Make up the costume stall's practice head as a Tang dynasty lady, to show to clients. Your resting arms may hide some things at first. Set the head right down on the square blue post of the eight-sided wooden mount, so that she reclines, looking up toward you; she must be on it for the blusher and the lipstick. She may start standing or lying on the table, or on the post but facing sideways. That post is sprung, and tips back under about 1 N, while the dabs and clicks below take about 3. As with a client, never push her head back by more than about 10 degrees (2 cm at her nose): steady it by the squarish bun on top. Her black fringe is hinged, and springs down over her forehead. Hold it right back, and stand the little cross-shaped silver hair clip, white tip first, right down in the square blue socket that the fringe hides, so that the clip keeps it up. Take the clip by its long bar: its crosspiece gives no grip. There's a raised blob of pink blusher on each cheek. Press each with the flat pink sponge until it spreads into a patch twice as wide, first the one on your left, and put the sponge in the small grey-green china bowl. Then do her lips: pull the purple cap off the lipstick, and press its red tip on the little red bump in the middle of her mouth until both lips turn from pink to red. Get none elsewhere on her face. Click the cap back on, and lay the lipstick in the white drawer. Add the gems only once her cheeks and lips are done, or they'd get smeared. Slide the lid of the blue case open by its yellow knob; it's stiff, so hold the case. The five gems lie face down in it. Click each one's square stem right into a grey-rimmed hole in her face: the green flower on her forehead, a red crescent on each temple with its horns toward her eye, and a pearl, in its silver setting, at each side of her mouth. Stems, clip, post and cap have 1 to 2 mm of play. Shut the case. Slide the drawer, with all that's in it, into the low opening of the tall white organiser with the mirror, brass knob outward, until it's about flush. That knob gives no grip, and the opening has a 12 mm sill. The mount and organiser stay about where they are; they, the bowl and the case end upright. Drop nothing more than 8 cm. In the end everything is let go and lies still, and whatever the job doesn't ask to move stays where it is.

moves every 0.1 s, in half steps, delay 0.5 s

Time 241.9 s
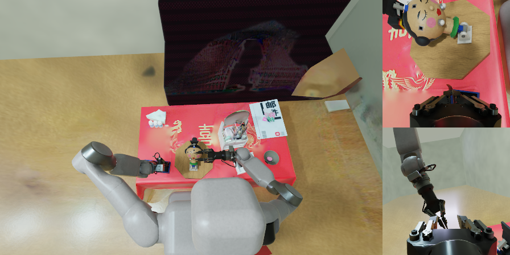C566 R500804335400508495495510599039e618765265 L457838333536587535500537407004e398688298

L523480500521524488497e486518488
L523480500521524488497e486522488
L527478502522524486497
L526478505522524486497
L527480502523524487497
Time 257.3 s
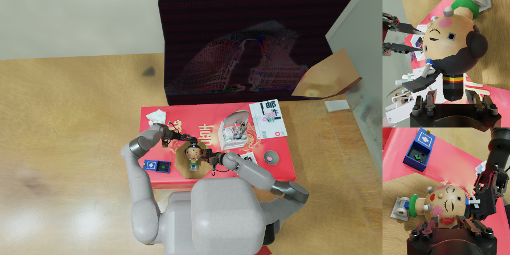C566 R510832348444574537491450586034e625757267 L505836373583556502444581519056e430722317

R511484489 L447518461505494519500
R514484492 L440514458504494518500
R506490495 L452518454505494519487
R500496497 L452530448506494524487
L456528443504494522491
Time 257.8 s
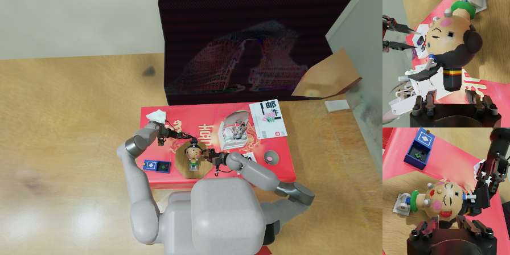C566 R515828346444574537491450586034e629754265 L496833373580560505440578520056e424716316

L454528444504494522489e459472476
L451530444506494524491e459478474
L457526448505492519494
L460526445505494519490
L450532445507494522491
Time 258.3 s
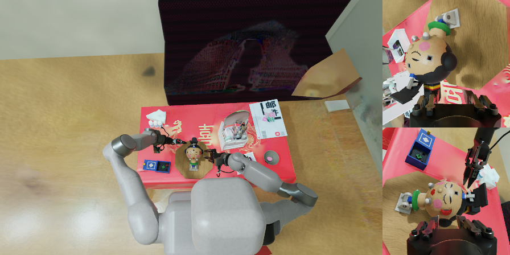C566 R516827346444574537491450586034e630752264 L484839365568572514427565521044e415706312

L455530446506494521494
L454530444504494522486
L451530444506492524487
L455528446506494521491
L456530443504494522500
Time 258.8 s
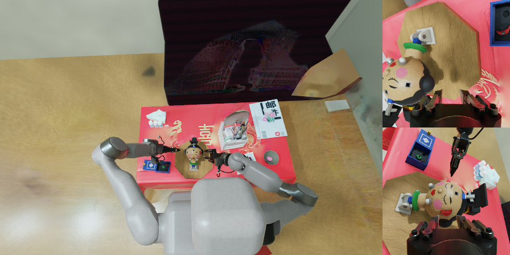C566 R516826346444574537491450586034e630752264 L471847353549583525413545519028e408701308

L450532442506492524500
L458532439504494522500e495522496
L460532442502496519500e495526496
L466526453502496516500
L468524459503496513500
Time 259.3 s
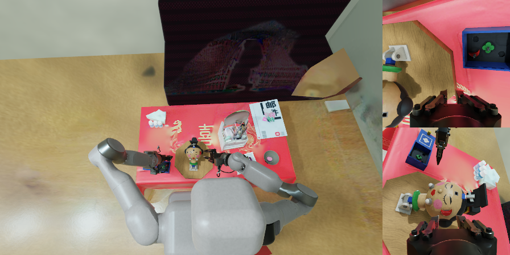C566 R516826346444574537491450586034e630752264 L460852345531589535405527516015e407700307

L477520464501498512500
L480518468500498510500e487524490
L490512477e479520483
L490510480500498503500
L488510484502498506500
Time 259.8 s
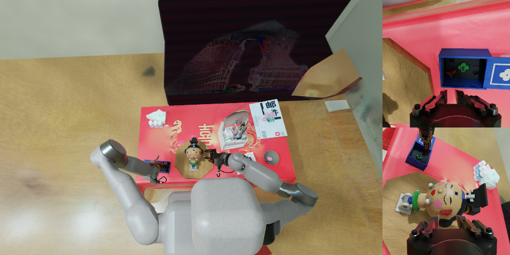C566 R516826346444574537491450586034e630752264 L450858335515590541401511512015e406704307

L488512481499498506500
L490512477499500506500e481518482
L487510480499500506500e474520477
L488510479498498504500
L494506489
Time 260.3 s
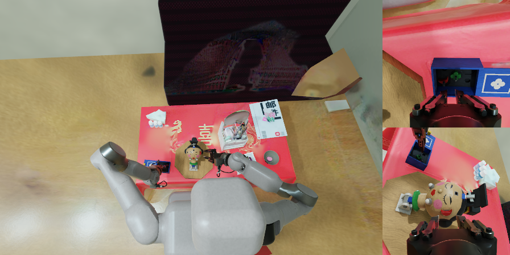C566 R516826346444574537491450586034e630752264 L446860332508590544401505510015e404708305

L498504491
L499504493
L499504493
L498504494
L497504492
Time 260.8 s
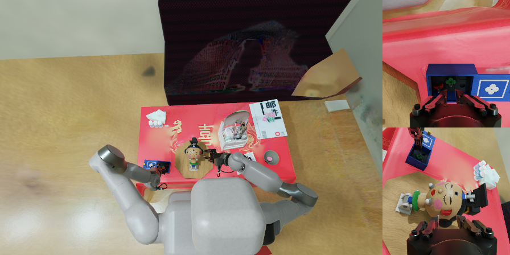C566 R516826346444574537491450586034e630752264 L444862329505590544400501509015e402711303

L497504492
L497504492
L497504492
L498504494
L498502494
L498502497
L498502497
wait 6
R485502491508494504505 L499514506
R472502484517488509505 L500528513
R464510473523484513500 L504532515
R462512471527482515500 L505528516e493534488
R461514469527480515500 L504524515e488532484
R462514471524480514500 L499522516
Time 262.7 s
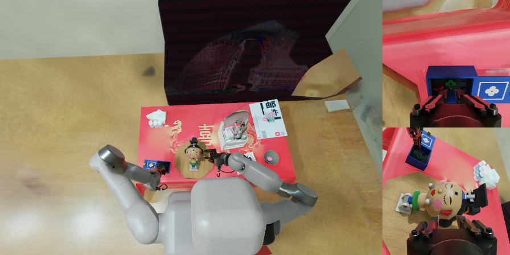C566 R514826345441571539490446583036e630753262 L444864329505590543400501509015e402713303

R461514472525482516500 L502512509
R462514474527482515500 L502504503
R462516471525480513500 L504500502502498499486
R463514475527480515500 L504500502502498499486e489508489
R463516475525482516500 L503500500500500500493e486506485
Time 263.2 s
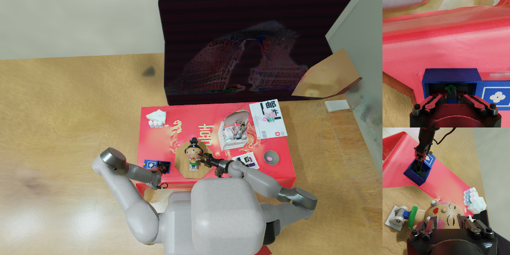C566 R504826339426553542486427567038e630755259 L444871332504590543400501509015e402718302

R465518474525482516500
R463516475527480515500 L501488502
R464516477525482513500 L501478502
R463512478527482515500e453538511 L502454503
R460514475527480515500e448538515 L502436503
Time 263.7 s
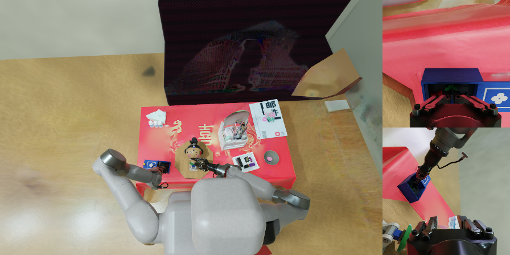C566 R493826333412529538488410543038e624761258 L444871332504590544400501509004e401720301

R462516481527482515500 L508426501501498492497e455448462
R462516481527482515500 L514424499503496485497e445450446
R471516482520486510500 L520444497505492474497
R479514489514490505500 L529462495507492464497
R490508497507496502500 L522474493507490464497
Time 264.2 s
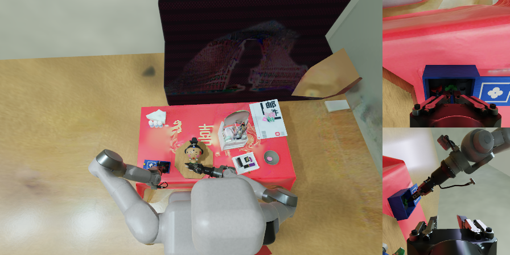C566 R482827325404507526498401517038e614770262 L444864331504590543400500509004e397715297

R496504501 L520478490505490464497
L521478491505490464497
L515480493507488464497e469518438
L517480492507490464497e475524441
L514482492506488465497
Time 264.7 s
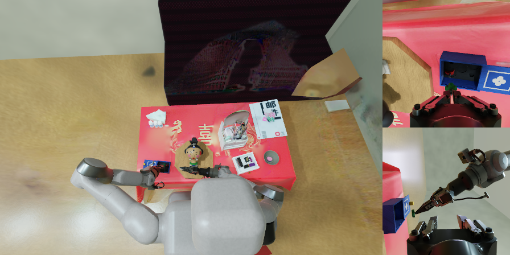C566 R476829321401495515506400501038e604775267 L450850330526584548404528503004e385709282

L516480495506488465497
L518482491505490464497
L515484491505490464497
L514484492506490465497e498536474
L515484491506490465497e500542477
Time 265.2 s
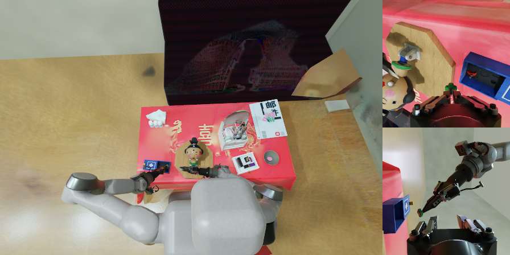C566 R476829321401495515506400501038e603775267 L456843328548568556419559498004e379714270

L515484491506490465497
L520484490506492465497
L523484490505492464497
L521486488505492464497
L520486490505492468497
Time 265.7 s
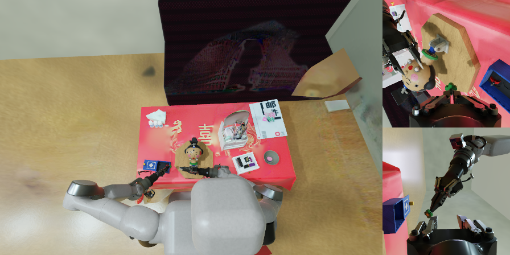C566 R475829321401495515506400501038e603775267 L461838326561548563442581496004e379721265

L512494493502494480497e509536488
L511494494502496483497e507530487
L510488497504494482497
L512492496502496483497
L512492496502496483497
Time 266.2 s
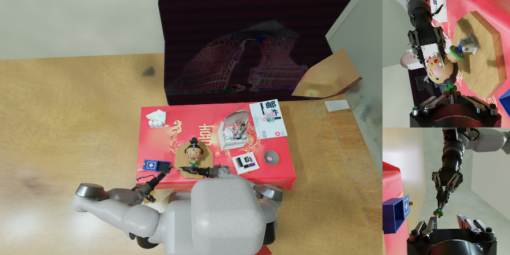C566 R475829321401495515506400501038e603775267 L466832323568521570473596497004e381732264

L506496501503496490497
L509496498503498490497
L510490500502496486497
L509494498501498489497
L506498498e500510487
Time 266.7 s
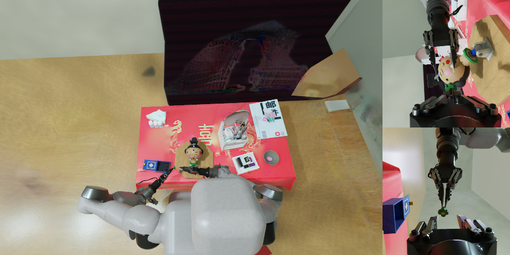C566 R475829321401495515506400501038e603775267 L468829322568510573487599499004e383739262

Le497504487
L498498504
hold
hold
hold
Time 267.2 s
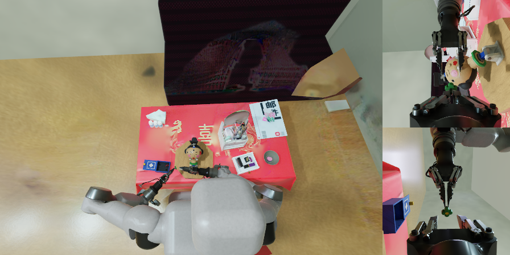C566 R475829321401495515506400501038e603775267 L470828321567504574495600500004e385743262

hold
R490500500502500499495
R481500502502502499495
R478498502
R483496501
R488498501
R487498503
R485498504
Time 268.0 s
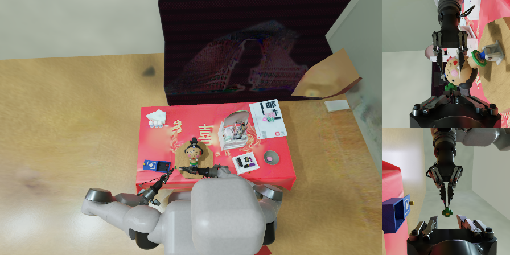C566 R474830321401495515505400500035e603776267 L470828321567504574495600500004e385743261

R489498506
R494500505
R495500504
R498500504499502498484
R501500504499502498484
